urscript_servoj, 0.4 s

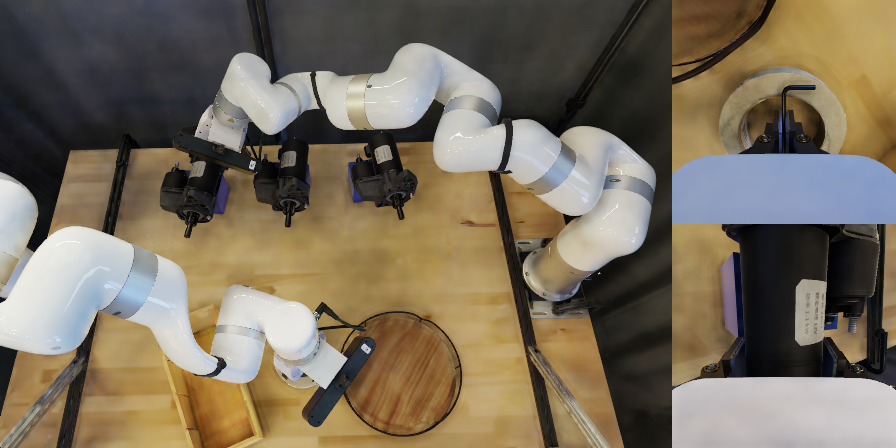R joints 154 -62 -176 127 19 42 -119, 280 215 98, -9 48 -87, 15 87 47, 63. L joints -26 33 9 72 -9 39 30, -160 6 21, 0 0 -100, -77 64 0, 3. Camera -324 -67 998, 43 -1 -90, -4 -100 -1
servoj([2.6816, -1.0858, -3.0662, 2.2253, 0.3276, 0.7376, -2.0715]) # right
rq_move(74) # right
servoj([-0.4498, 0.5754, 0.1646, 1.2641, -0.1577, 0.6780, 0.5150]) # left
rq_move(246) # left

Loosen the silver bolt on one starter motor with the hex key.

rq_move(193) # right
servoj([-0.4334, 0.4303, 0.1657, 1.1862, -0.1260, 0.7304, 0.5951]) # left
rq_move(255) # left
